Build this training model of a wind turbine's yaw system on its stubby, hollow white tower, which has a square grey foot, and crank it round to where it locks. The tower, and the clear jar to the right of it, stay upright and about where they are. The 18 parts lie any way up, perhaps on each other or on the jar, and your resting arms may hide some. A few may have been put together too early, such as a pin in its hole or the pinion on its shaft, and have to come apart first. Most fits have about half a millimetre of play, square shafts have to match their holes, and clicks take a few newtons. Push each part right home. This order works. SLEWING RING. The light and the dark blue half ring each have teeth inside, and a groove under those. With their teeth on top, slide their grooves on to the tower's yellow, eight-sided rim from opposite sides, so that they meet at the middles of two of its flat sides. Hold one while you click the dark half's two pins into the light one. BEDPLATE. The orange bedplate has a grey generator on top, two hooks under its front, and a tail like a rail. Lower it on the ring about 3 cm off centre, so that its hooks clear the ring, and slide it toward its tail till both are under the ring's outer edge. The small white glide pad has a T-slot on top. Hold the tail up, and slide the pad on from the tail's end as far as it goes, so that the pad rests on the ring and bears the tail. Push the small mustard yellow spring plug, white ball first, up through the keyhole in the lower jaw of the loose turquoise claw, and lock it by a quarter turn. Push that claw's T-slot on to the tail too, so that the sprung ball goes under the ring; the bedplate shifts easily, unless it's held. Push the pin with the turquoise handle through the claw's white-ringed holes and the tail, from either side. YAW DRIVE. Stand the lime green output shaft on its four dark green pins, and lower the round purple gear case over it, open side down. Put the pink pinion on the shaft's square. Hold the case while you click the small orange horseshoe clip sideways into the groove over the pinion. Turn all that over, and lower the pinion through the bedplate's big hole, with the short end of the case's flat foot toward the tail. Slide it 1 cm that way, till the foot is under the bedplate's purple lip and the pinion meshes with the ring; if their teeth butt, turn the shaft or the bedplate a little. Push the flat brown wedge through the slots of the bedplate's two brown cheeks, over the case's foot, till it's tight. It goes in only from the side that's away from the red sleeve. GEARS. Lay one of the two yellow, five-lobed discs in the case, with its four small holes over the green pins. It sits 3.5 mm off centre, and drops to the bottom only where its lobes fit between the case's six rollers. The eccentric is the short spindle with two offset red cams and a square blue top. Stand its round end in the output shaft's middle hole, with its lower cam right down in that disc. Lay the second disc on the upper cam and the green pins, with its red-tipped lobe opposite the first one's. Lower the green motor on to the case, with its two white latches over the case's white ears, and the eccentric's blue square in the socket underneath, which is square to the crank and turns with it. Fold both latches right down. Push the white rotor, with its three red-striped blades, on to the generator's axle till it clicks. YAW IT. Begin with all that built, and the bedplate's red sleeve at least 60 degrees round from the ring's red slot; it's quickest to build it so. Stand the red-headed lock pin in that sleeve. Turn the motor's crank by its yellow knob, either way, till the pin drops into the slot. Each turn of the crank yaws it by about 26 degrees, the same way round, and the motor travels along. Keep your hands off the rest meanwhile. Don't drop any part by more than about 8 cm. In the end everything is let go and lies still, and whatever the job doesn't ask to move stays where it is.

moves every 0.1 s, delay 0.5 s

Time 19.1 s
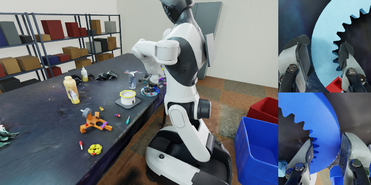C528 R537666589502600501559499581037e573538617 L513665560460587527558501581038e501548510

L497500499
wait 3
R501499502 L498499498
R503498504 L496498496
R505488507 L496488493
R505479507 L497479492
R499462503 L495463494
R494451498 L494453494
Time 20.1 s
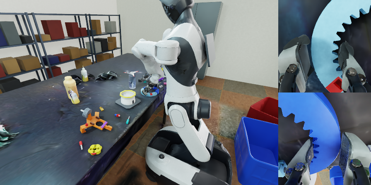C528 R537666589502600501559498581037e573538617 L512665559459587527558502581038e501547510

R483448489 L486452489
R478450484 L480457482501502499490
R473462479499501502490 L476467478
R472474477499502502490 L478475480501502500490
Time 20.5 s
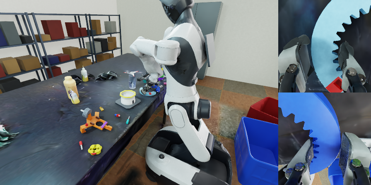C528 R540660592503600501559497580037e577533618 L509659556458587526557503582038e497542508

R474482478499502502490e478485486 L480482481
R474493477499502502490e470488483 L479485480500502499490
R473501479500502501490 L477487478
R474506478499502501490 L477488478
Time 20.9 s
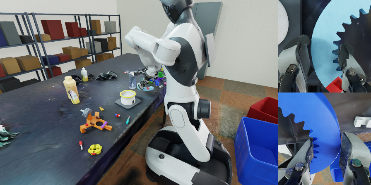C528 R535642588503600501560497580037e580522616 L502643549459587526558503581038e490527501

R485504486 L478490478500501500490
R494501494e487489487 L476492478
R499500499e488484485 L476493478500502500490
R498498503 L476494477
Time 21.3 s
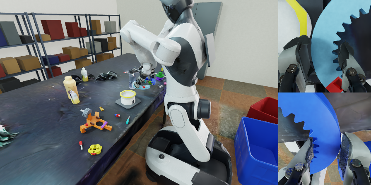C528 R525636579502600500564499577037e573518611 L492636541460587527560503580038e484517491

R498498501 L476496477
R498499499 L476497477500501500490
Re493490490 L476499477
Re492489488 L475500477500502499490e493495474
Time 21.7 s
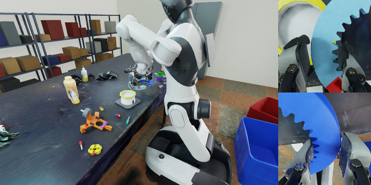C528 R520638574501600498565501576037e566518608 L482633532460587527561503579038e480511481

R500499502 L476501477e493497474
L475504478
L476506480
L478506481500501500490
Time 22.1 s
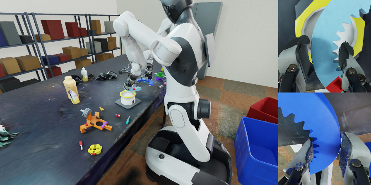C528 R520638574501600499565501576037e564516605 L471632522460587528563503578038e478507472

Re494493491 L486503488
Re494493491 L490507493
L493510497
L495512496e493512496
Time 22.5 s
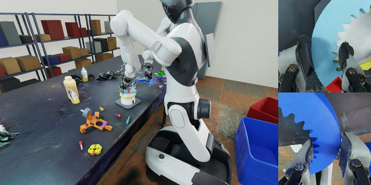C528 R520638575501600499565500576037e563514603 L461633513461588528564503577038e475506464

L497510498e494511496
L498508499
L499506500
L499505500
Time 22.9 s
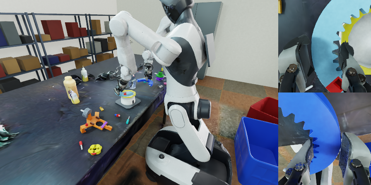C528 R520638575501600499565500576037e562512601 L455636507461588528564504576038e474507461

L499505500
Re497497495 L498505500
Re497496495 L499504501
L501502503
